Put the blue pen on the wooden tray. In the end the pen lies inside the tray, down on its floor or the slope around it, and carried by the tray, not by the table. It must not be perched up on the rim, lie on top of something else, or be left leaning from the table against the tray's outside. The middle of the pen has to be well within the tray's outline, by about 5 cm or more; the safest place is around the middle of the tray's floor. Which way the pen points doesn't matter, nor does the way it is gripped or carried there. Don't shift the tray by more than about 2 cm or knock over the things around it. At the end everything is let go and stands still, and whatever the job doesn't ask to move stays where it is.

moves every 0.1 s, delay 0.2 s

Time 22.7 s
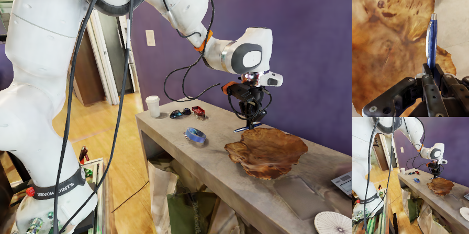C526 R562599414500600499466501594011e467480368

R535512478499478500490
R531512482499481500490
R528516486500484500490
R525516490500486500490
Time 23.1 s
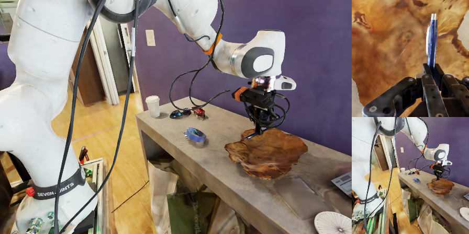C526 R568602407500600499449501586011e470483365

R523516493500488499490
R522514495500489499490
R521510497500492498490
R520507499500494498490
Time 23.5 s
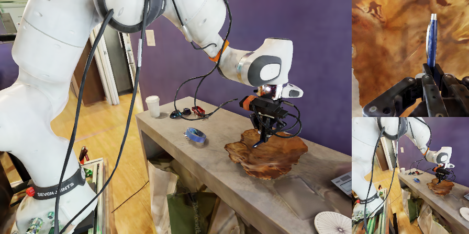C526 R571608403498600499440500580011e474487364

R520506500500495498490
R519506500500496497490
R519507500500497497490
R518508500500497497490
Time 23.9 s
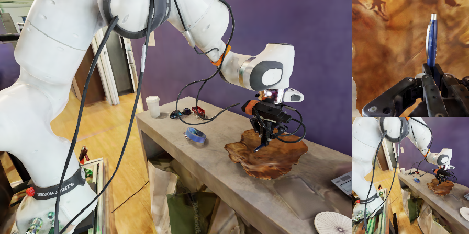C526 R571611402498600499437500578011e475489364

R518506500500497497490
R518503499500497497490
R518500499500498497490
R518499499500498498490
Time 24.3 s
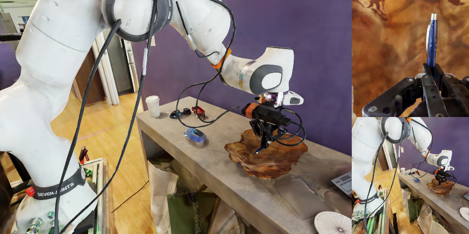C526 R572614402498600499436500577011e476491364

R518498499500498498490
R518498499500498498490
R515499499
R510499500
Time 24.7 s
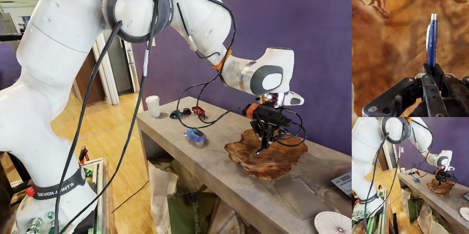C526 R573614402499600499436500577011e477491364

R505499500
hold
R498499501
R497498500
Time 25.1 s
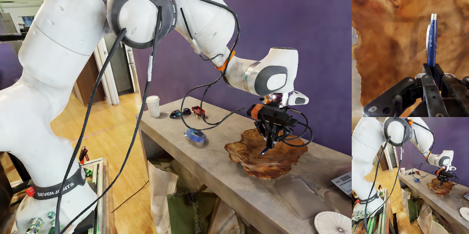C526 R577614402501600499435501576011e478494363

R497499500
R498499499
R498499499
hold
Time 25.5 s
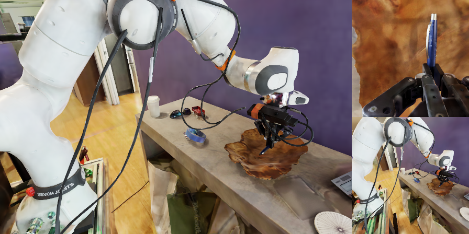C526 R576614402500600499435501576011e478494363

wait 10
R499502499
R499505499
R499506499
R499508499
R500511500
R501510500
R503512501
R504514502
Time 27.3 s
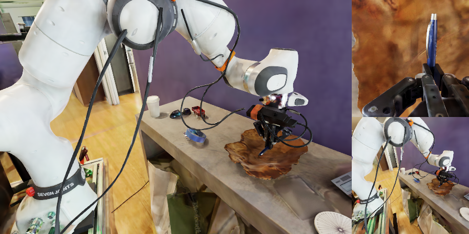C526 R575615402499600499435500576011e478494363

R505513502
R506515503
R506516503
R507515503
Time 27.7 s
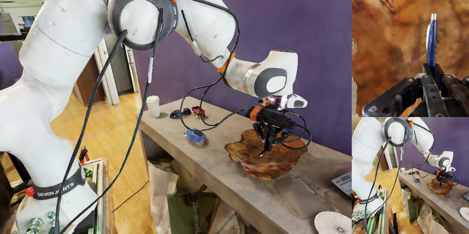C526 R574616401498600498435500576011e479494363

R507516504
R508517504
R508516504501500497490
R508517504501500497490
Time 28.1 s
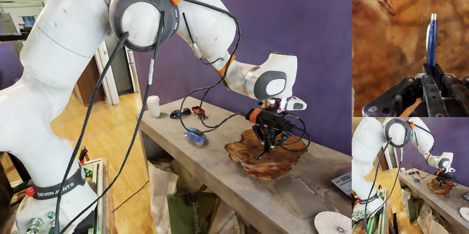C526 R574618401498600498435500576011e479495363

R508517504
R508515503
R508513503
R507512503
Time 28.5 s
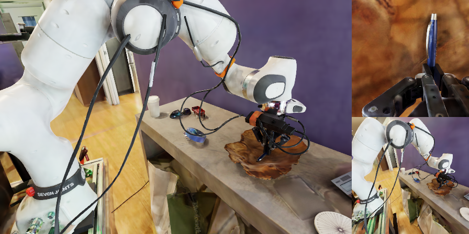C526 R574621401498600499435500576011e480496363

R507512503
R507512503
R506511503
R500500500500500500490
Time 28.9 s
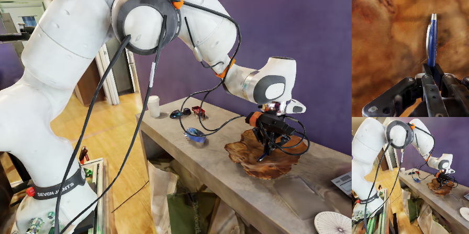C526 R575621401499600499435500576011e480496363

R500500500
hold
hold
R500500500500500500533
R500499500500500500533
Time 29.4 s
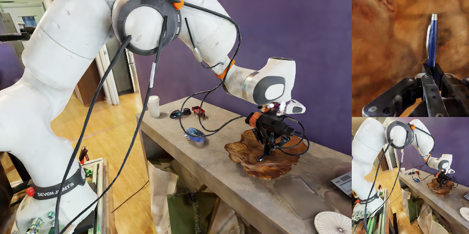C526 R575621402499600499435500576011e480497364

R500497500500500500531
R500495500500500500522
R500483500500500500513
R500470500
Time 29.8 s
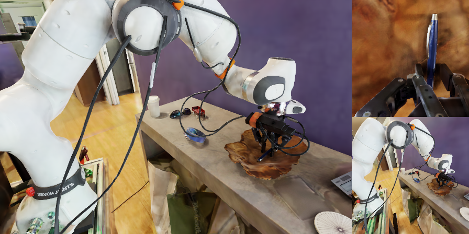C526 R575621402499600499435500576035e480496364

R500448501
R498430500
R496418501
R494413502
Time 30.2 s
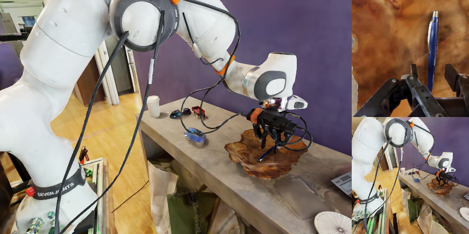C526 R576615401501600498435502576044e478494364

R492436503502500503500
R492461503502500503500
R492484503502499503500
R493497503503499503500
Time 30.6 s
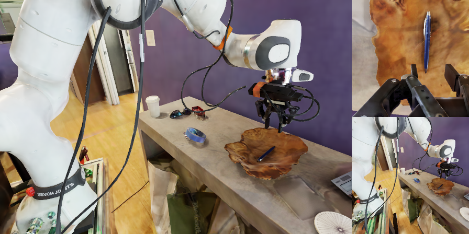C526 R577594401502600496435504576044e472485363

R493500503503499503500
R494500503503500503500
R495499502502500503500
R497498502
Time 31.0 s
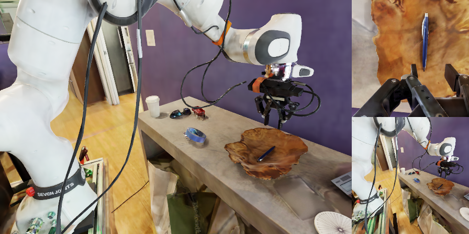C526 R576592401501600497435503576044e471484363

R499498501
R501498501
R502498501
R502498501
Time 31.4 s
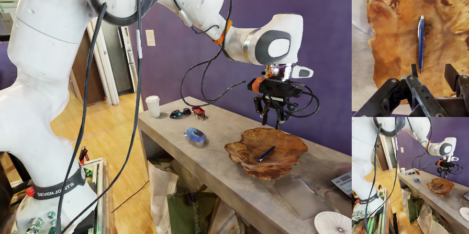C526 R575592402499600498435500576044e471484363

R502498501
R502499500
hold
hold
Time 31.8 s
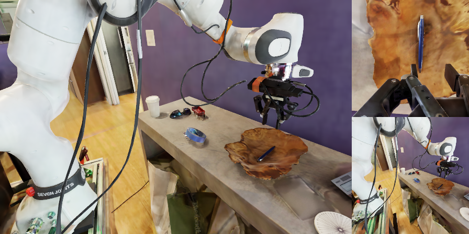C526 R575591402499600499435500576044e471484363

hold
hold
hold
hold
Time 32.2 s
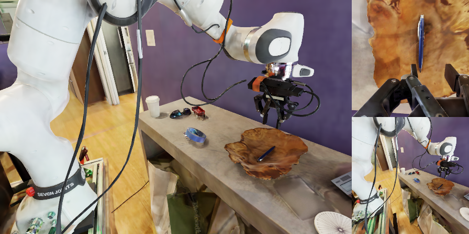C526 R575591402499600499435500576044e471484363

hold
hold
hold
hold
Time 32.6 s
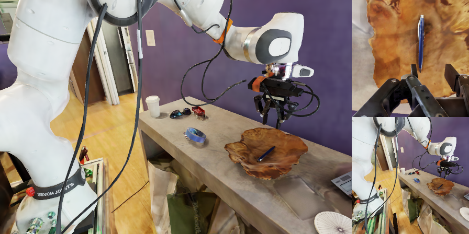C526 R575591402499600499435500576044e471484363

hold
hold
hold
hold
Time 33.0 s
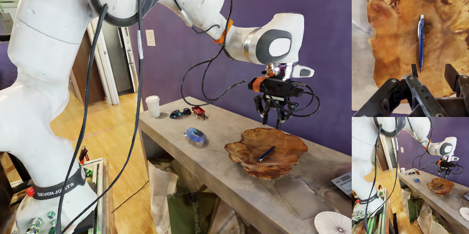C526 R575591402499600499435500576044e471484363

done
